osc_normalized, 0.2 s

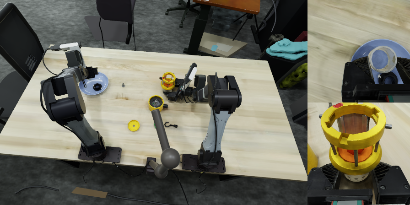R 409 -55 26, 34 88 -34, 93 -36 0, 56. L 426 410 87, 64 20 -75, 29 -96 0, 52. Camera -170 -8 846, 50 3 -87, 9 -100 2

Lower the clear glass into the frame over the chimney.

[0.000, 0.000, 0.000, 0.000, 0.000, 0.000, 0.68, -0.052, -0.114, 0.024, -0.007, 0.018, -0.070, 0.01]
